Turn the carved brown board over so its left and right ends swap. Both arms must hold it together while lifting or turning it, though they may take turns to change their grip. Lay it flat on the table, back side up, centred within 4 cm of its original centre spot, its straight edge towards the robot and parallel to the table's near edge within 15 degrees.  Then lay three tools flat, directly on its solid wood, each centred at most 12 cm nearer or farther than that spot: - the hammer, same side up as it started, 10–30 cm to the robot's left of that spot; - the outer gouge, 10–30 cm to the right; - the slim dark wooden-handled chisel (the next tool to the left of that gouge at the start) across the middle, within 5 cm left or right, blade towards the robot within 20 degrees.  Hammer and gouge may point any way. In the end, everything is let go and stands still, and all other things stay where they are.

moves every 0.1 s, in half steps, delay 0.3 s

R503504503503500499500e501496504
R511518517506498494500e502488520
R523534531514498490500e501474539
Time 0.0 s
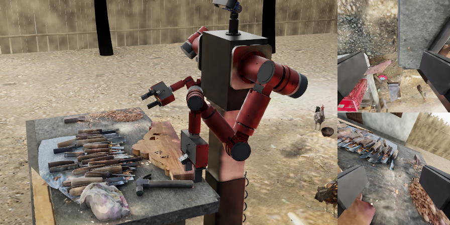C520 R466682782412537469457470585078e592649827 L520682571499600501467499594078e563660583

R534544548522496485500e500460555
R545554565528494480500e496446571
R551556578533492478500e490430581
R558558593538490475500e479418588
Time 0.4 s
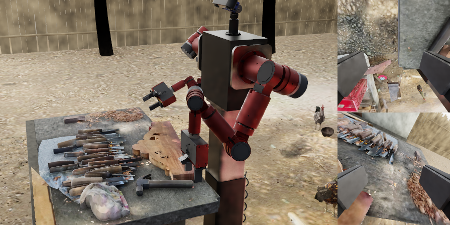C520 R469687788415545471454466582078e592645833 L520682571499600501467499594078e563660583

R562550601541488474500e467404592
R563542609544486473500e450394593
R559528610545482476500e433386587
R553518608547480476500e415386578
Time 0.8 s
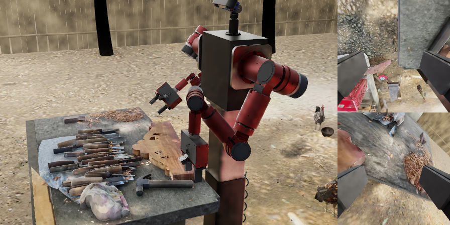C520 R481699806426565482443455569078e588630850 L520682571499600501467499594078e563660583

R543508600544478477500e398390566
R533500586542474479500e382396551
R523496574539470480500e368408538
R514494556534468482500e359422522
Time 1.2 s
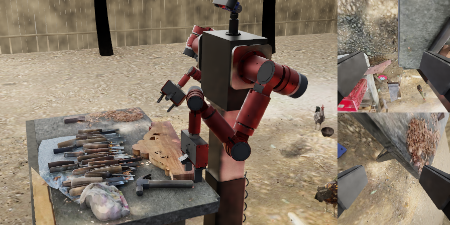C520 R492704830441580499428447544078e573606867 L520682571499600501467499594078e563660583

R507496539529468485500e356442506
R503500520524466485500e358462494
R501506504520468486500e362480483
R501510490513470488500e371496475
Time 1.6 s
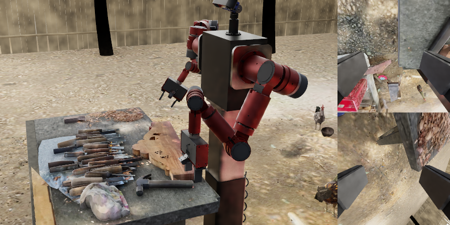C520 R496703845450586511415449513078e545588875 L520682571499600501467499594078e563660583

R504514478508472490500e385508470
R509518475506474489500e403518468
R507516473503478491500e420520469
R511516476501484492500e437522473
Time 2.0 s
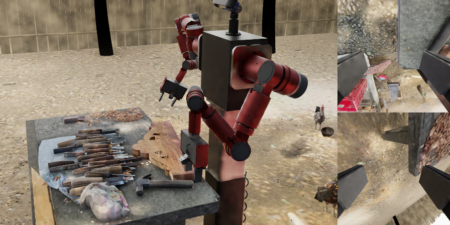C520 R496704846455589512411457487078e517584871 L520682571499600501467499594078e563660583

R511512481500488494500e457520478
R512508491501494496500e477512488
R511506500e492504493
hold
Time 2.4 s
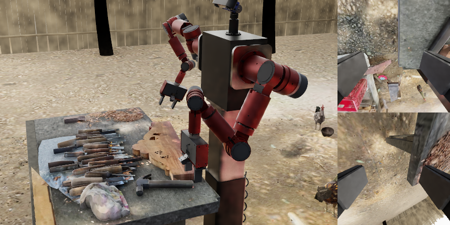C520 R496707840458591507412461473078e501588866 L520682571499600501467499594078e563660583

R497498497
hold
hold
R502502505503498499500e498502499
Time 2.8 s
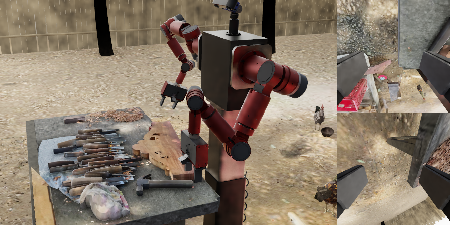C520 R498708839459591507412463471078e498590864 L520682571499600501467499594078e563660583

R507510517505496498500e486510493
R511520529512494496500e464528481
R511526536518490496500e447546469
R523534544521486495500e441564458
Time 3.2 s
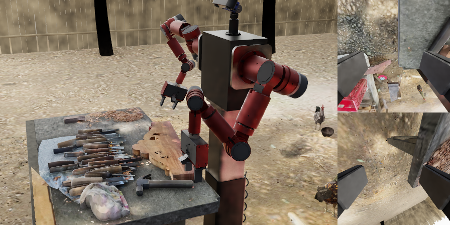C520 R498709841460591508412464470078e497591863 L520682571499600501467499594078e563660583

R523538544523482495500e440582447
R521542537523476495500e444600436
R520548522520470498500e454618426
R519552500516466502500e474634419
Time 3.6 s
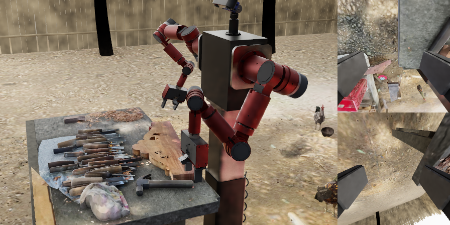C520 R500714850460590518414470458078e487602856 L520682571499600501467499594078e563660583

R526558475509462503500e495642411
R535560444501460504500e520646407
R548558417492460506500e545642403
R563554393482462509500e570636404
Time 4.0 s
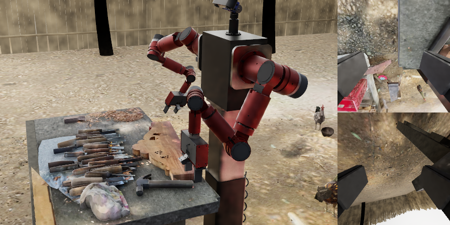C520 R503724854453586522427476436078e480627840 L520682571499600501467499594078e563660583

R579546373476466508500e590622407
R594530361472472507500e602602409
R601512358468478508500e610582416
R604496363464484506500e612562423
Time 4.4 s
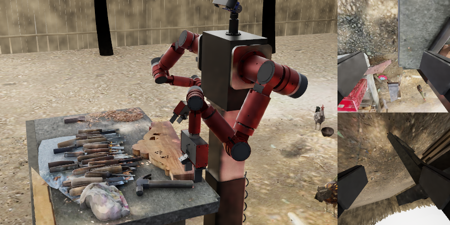C520 R512735835442582500450465421078e491656820 L520682571499600501467499594078e563660583

R600480374466490505500e605544431
R588472391471494504500e593528442
R571470413475498504500e576516453
R552474438482498502500e556508467
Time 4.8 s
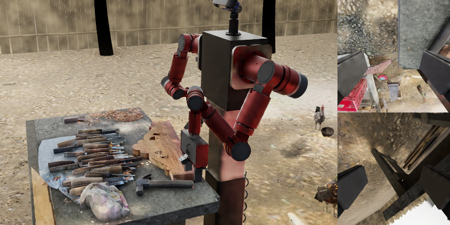C520 R532736806438574472465443426078e513673803 L520682571499600501467499594078e563660583

R530484464489498500500e530504481
R511494487e511502493
hold
hold
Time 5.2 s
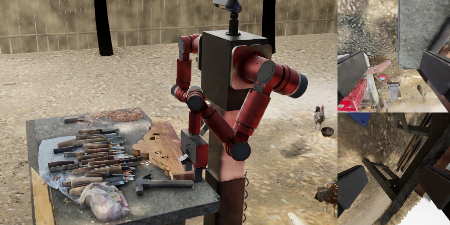C520 R545730789437566460469431435078e528677794 L520682571499600501467499594078e563660583

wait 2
R492504487496500505500e501500490
R476510447485500514500e510496461
R457508394470500525500e519490428
R438496346456504533500e525480405
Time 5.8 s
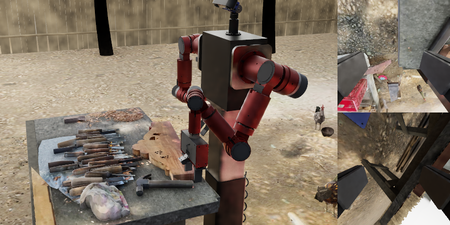C520 R546730788436565458469429436078e529677792 L520682571499600501467499594078e563660583

R425474316445512536500e527470393
R421444309439518536500e529460394
R429424324439522529500e528456404
R445424362448520520500e520460424
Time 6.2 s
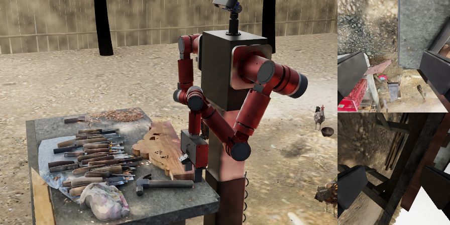C520 R534730763424538448484411458078e533673777 L520682571499600501467499594078e563660583

R468446417469512510500e512472455
R490478469488504504500e504488482
R498496493
hold
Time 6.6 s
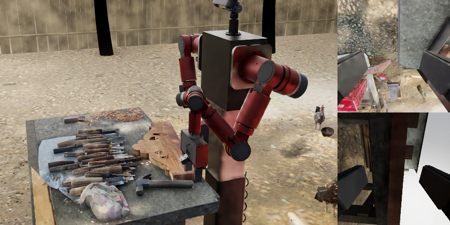C520 R521716731412502452499400497078e538666760 L520682571499600501467499594078e563660583

hold
hold
L504504489498498499500e506502494
L515516457490492499500e526506475
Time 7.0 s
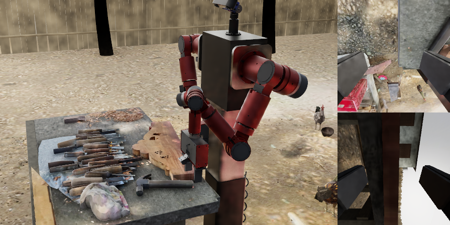C520 R520715729412500453500400500078e539665758 L520682571499600501467499594078e564661583

L534530417480484497500e551510452
L554536379470478494500e572508434
L570530351460478492500e588500421
L580516333454480492500e600488415
L587498327450486491500e603474413
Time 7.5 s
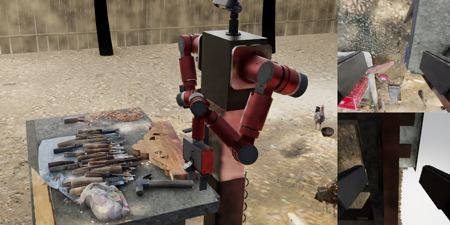C520 R520715729412500453500400500078e539665758 L525686558500600490459509591078e572661576

L586476331449492488500e599460418
L576458346451496489500e590448426
L559446368455502490500e578442436
L544444395461506490500e560444449
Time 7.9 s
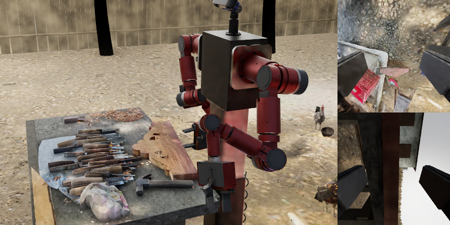C520 R520715729412500453500400500078e539665758 L541688522508590457450541576078e592658559

L529454425471506492500e541454463
L515472459483504494500e522472480
L505488485492502497500e507488492
hold
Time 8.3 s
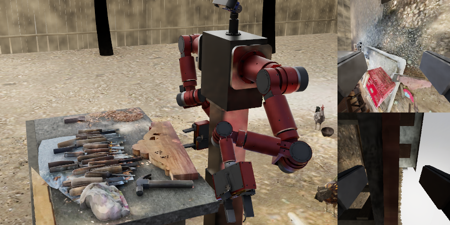C520 R520715729412500453500400500078e539665758 L551677496512572431454565560078e606648546

hold
hold
hold
L504500499e502500501
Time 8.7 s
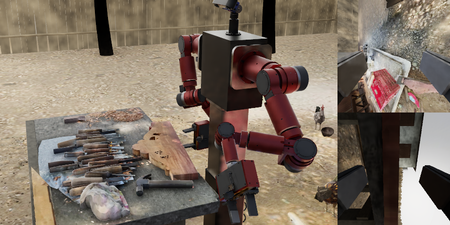C520 R520715729412500453500400500078e539665758 L553674493512568427456569557078e609644544

L515502495497496497500e507498498
L532502488494494494500e514494496
L547500483489494490500e525492496
L561498479486492485500e531490496
L569496478483492483500e534486495
L574490476479492482500e539480493
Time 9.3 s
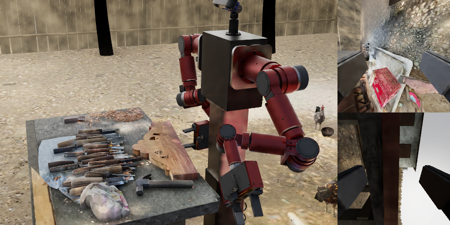C520 R520715729412500453500400500078e539665758 L557674491516564425457573553078e612643544

L580482473476492477500e539474493
L577474474473494475500e539470491
L572468477468498476500e539466491
L565460478467504473500e538460490
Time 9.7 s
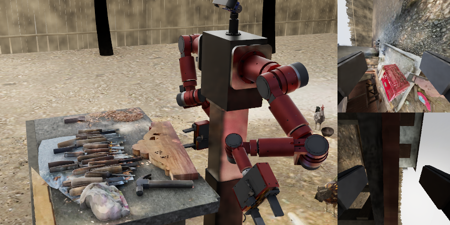C520 R520715729412500453500400500078e539665758 L573672486529550418464585539078e619640543

L552456485467508473500e529456489
L536454489466512475500e521454488
L518454496467518473500e513454488
L501460503469524474500e503456486
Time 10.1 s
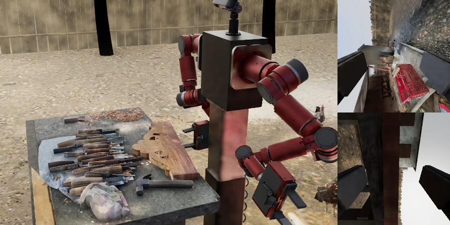C520 R520715729412500453500400500078e539665758 L587664481536523409480597516078e627632540

L483470511472530477500e495458485
L469482523476536479500e486464486
L456498533482542479500e479472488
L450516544488544481500e472480488
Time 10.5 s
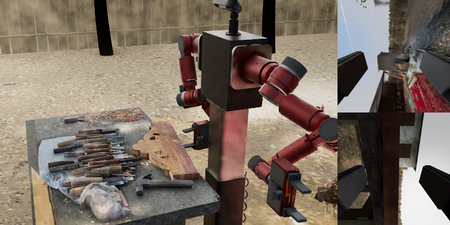C520 R520715729412500453500400500078e539665758 L590654480522493403497600492078e628623538

L448532558493546483500e465492490
L446546568501548485500e462502493
L452564581507550487500e461512497
L461574592514548490500e460522500
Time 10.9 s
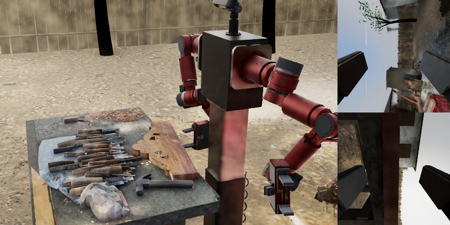C520 R520715729412500453500400500078e539665758 L580655489489479403505598479078e624618535

L470584604520548490500e464532504
L483584608524544493500e469538508
L496584613530540494500e474544512
L509582618534536493500e481546517
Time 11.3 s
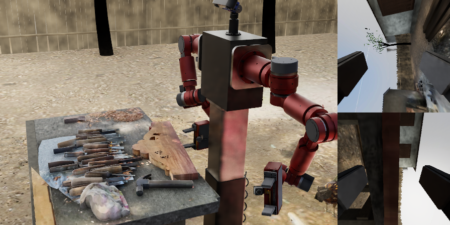C520 R520715729412500453500400500078e539665758 L570668507453487413504598483078e616621535

L519574615536532496500e487550519
L526568613536528496500e492550523
L531558609536522496500e498550525
L536548602535518498500e504546525
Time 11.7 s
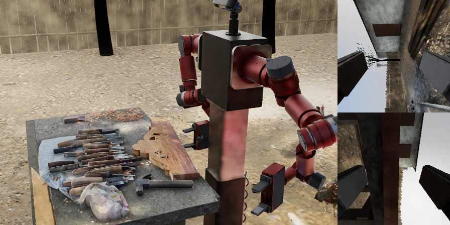C520 R520715729412500453500400500078e539665758 L569685532429507430505600505078e611630537

L537540592533514497500e507540524
L536532578529512496500e507536522
L532522566524508498500e508530520
L526514554520506498500e509524518
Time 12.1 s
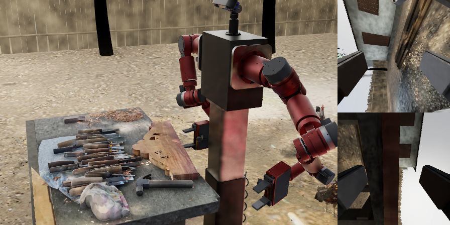C520 R520715729412500453500400500078e539665758 L576696554419525446509595530078e611640542

L520510539515504499500e506516513
L512506521507502498500e504510508
L504504508e501504503
hold
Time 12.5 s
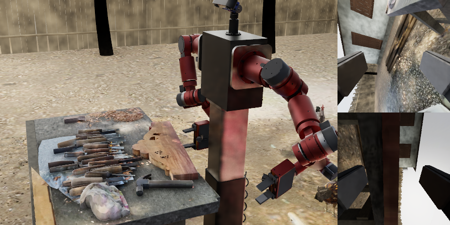C520 R520715729412500453500400500078e539665758 L582700567417534456513588545078e612646546

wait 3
L492506512501504503500e496506505
L469524546501520504500e484520516
L441542594498538506500e468536529
L419552639496550511500e458552547
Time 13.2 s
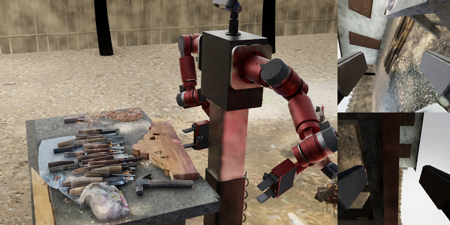C520 R520715729412500453500400500078e539665758 L582701570416535458513587547078e612648548

L406552675494558517500e453560566
L401544702488558523500e452564581
L400530715484554528500e458564595
L406514717481546529500e464556602
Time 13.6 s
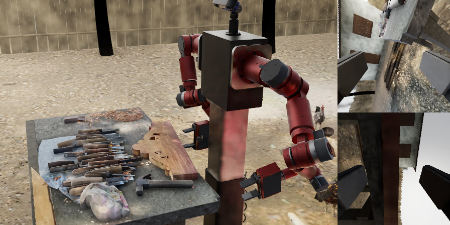C520 R520715729412500453500400500078e539665758 L568711593405529486522590538078e605656556

L409500701477534530500e471548604
L418490677478524526500e479538601
L432484644480516520500e484526586
L449486603484510516500e492516565
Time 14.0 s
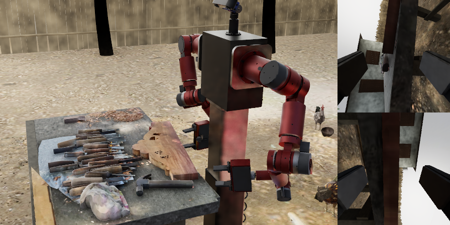C520 R520715729412500453500400500078e539665758 L547717639403510521514598516078e597668575

L471490558493504508500e497508539
L491494520e498504516
L499498504
hold
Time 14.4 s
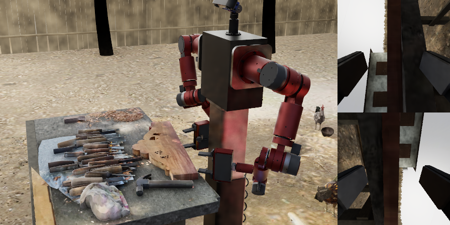C520 R520715729412500453500400500078e539665758 L534715666405501531501600500078e594673591

hold
hold
R492500493500496500477 L497502503500494500482
R482502485500492500477 L492504504500488500482
R478502484500492500492 L494502506500488500495
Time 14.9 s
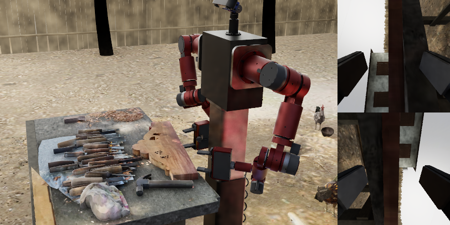C520 R520715729412500453500400500078e538664758 L533715667405500531500600500078e594674593

R478502484500492500500 L495502507500488500500
R478502484500492500500 L495502507500486500500
R479500486500494500500 L495502509500486500500
R478500484498492499500 L495502509500488500500
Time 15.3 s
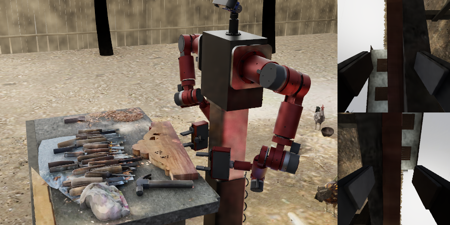C520 R516715726414500449500400500056e535663756 L531715667403500523500600500061e595675598

R477502481498492499500 L494502506500488500500
R478502484499492502500 L494502506502488501500
R488500492499496502460e483502505 L498500506502492501500
R496500501500500500460e490504505
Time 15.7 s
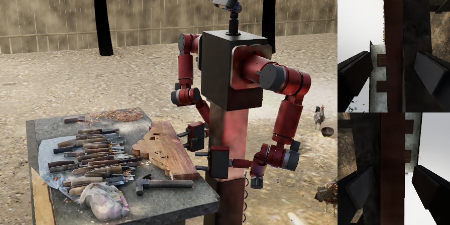C520 R512716722417500444499400500056e531662755 L530716668401500513500600499061e597676605

R499500504500500500462
R500500500500500500468
R500500500500500500468
R500498500500500500468
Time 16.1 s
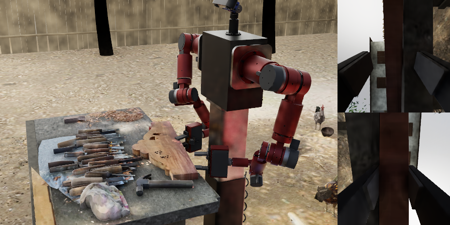C520 R510716721419500442500400500033e529662755 L529716669400500508500600500061e598676610

R512500502
R524500504
R528500506
R528500506
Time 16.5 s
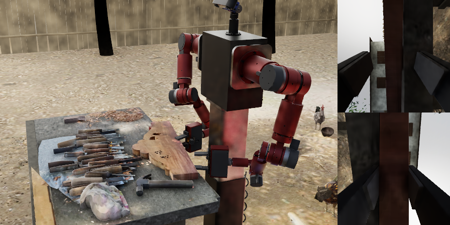C520 R510716721419500442500400500033e529662755 L529716669400500508500600500061e598676610

R528500504
R528500504
R516500503
R514500503
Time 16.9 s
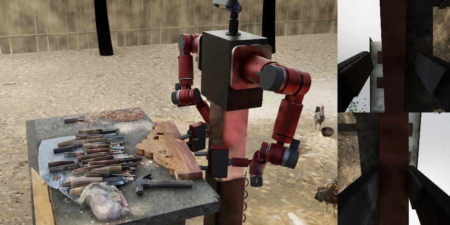C520 R516716722419500442500400500033e533663756 L529716669400500508500600500061e598676610

R520500503
R522500504
R518500504
R512500502
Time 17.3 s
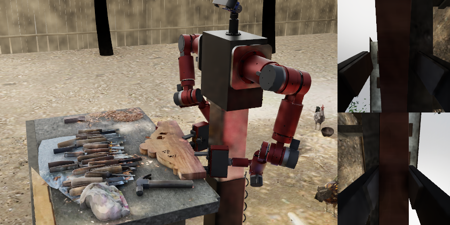C520 R520716723419500442500400500033e536664757 L529716669400500508500600500061e598676610

R504500499 L500500500500500500460
Re494504506 L500500500500500500460
Re494504506 L500500500500500500460
L500500500500502500468
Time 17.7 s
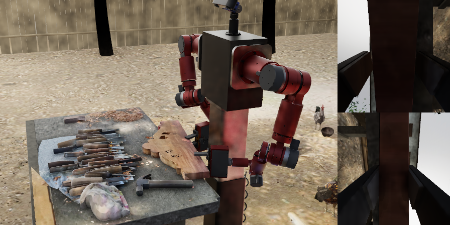C520 R523716723419500442500400500033e538665758 L529716669400500508500600500053e598676610

L500500500500502500468
L500500500500500500468
R500488500 L500488500
R500476500 L500476500
